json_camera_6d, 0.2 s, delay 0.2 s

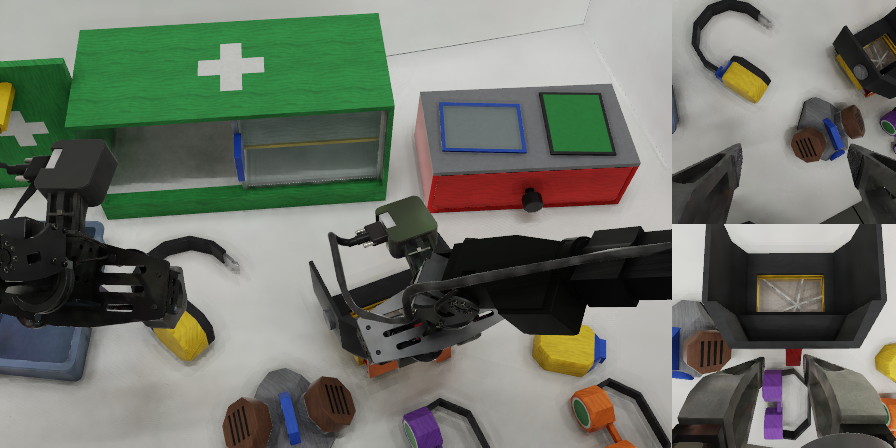R 88 123 771, -9 38 92, 93 -31 21, 35. L -174 69 648, 25 21 95, 96 3 -26, 70. Camera 826, 0 -55 -83
{"right": {"position": [0.088, 0.123, 0.771], "rotation": [-0.363, -0.873, 0.327, 0.928, -0.306, 0.212], "gripper": 0.035}, "left": {"position": [-0.174, 0.069, 0.648], "rotation": [0.084, -0.978, 0.190, 0.965, 0.032, -0.262], "gripper": 0.070}}

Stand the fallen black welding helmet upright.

{"right": {"position": [0.095, 0.129, 0.778], "rotation": [-0.357, -0.870, 0.341, 0.932, -0.304, 0.199], "gripper": 0.034}, "left": {"position": [-0.174, 0.069, 0.648], "rotation": [0.083, -0.978, 0.191, 0.965, 0.031, -0.261], "gripper": 0.070}}
